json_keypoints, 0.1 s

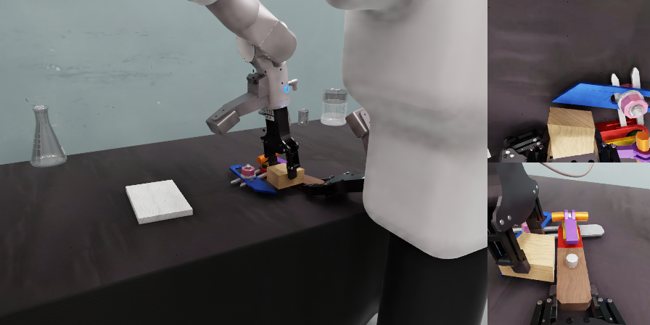R 352 -71 13, 90 28 -34, 30 -96 0, 42. L 381 -5 50, 1 -17 -99, 99 11 0, 55. Camera -321 454 366, 83 -44 -34, -46 -89 0
{"right": {"points": [244.3, -104.5, 53.7, 343.0, -41.6, 12.9, 361.3, -100.7, 12.9]}, "left": {"points": [379.0, 15.2, 168.6, 418.0, -0.9, 50.2, 343.5, -9.2, 50.5]}}

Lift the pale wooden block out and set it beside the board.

{"right": {"points": [244.6, -104.6, 53.7, 349.5, -61.8, 12.9, 355.4, -80.9, 12.9]}, "left": {"points": [380.4, 14.7, 186.6, 400.3, -3.8, 68.5, 366.3, -7.5, 68.3]}}
